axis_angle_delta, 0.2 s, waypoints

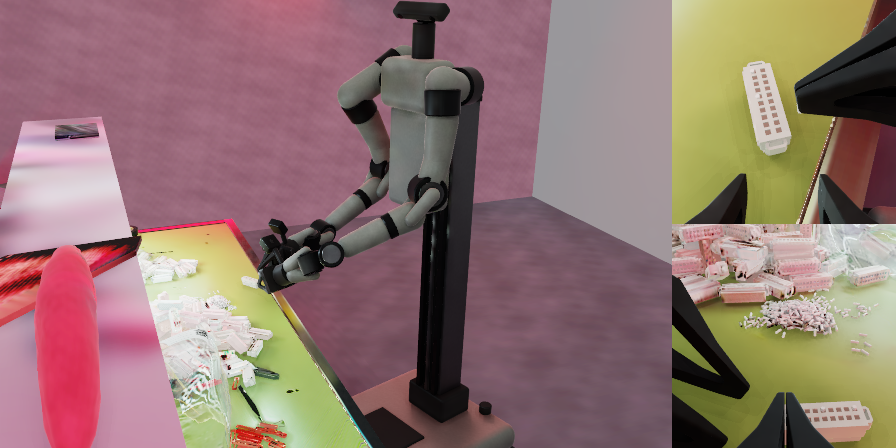R 462 -149 49, 95 27 -16, 27 -96 -1, 1. L 476 -106 28, 6 -85 -53, -100 -8 2, 33. Base. Camera 1367 1384 825, -57 -75 -34, -80 60 0

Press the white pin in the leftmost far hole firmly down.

right position: 0.7 0.2 -0.8; gripper: 0.0
left position: 0.2 -1.1 -0.6; rotation: 0.25 -0.96 -0.14 0.1; gripper: 3.3
base: 0.0 0.0 0.0
